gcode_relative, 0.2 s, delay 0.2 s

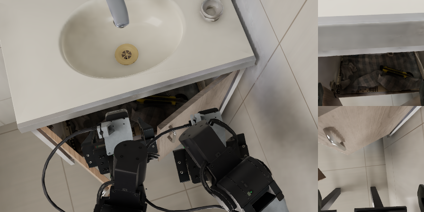R 191 -85 414, 45 -2 -89, 2 -100 4, 98. L 276 92 428, 85 2 -52, 3 -100 0, 98. Camera 43 52 1245, 31 -7 -95, -22 -98 0

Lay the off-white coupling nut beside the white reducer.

T1 G91 G1 X1.3 Y4.2 Z-11.8 A0.3 B-2.7 C4.3 S71.4
T2 G91 G1 X-19.7 Y20.1 Z6.7 A-0.3 B0.5 C1.1 S98.2
